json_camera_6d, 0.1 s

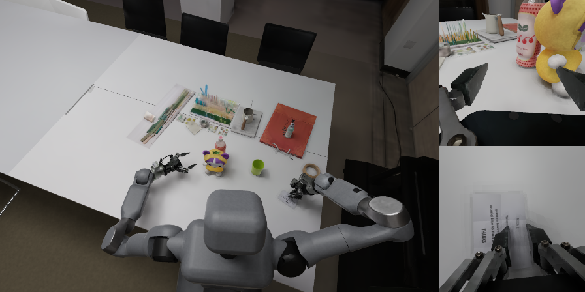R 414 287 1341, -29 37 88, 52 -71 47, 24. L -158 74 1375, 85 -34 40, 50 74 -45, 87. Camera 1289, 2 -54 -84
{"right": {"position": [0.414, 0.287, 1.341], "rotation": [-0.802, -0.597, -0.012, 0.522, -0.711, 0.471], "gripper": 0.024}, "left": {"position": [-0.158, 0.074, 1.375], "rotation": [0.143, -0.587, -0.797, 0.505, 0.736, -0.451], "gripper": 0.087}}

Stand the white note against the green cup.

{"right": {"position": [0.415, 0.288, 1.342], "rotation": [-0.803, -0.596, -0.010, 0.522, -0.712, 0.470], "gripper": 0.000}, "left": {"position": [-0.158, 0.074, 1.375], "rotation": [0.144, -0.587, -0.797, 0.506, 0.736, -0.451], "gripper": 0.088}}
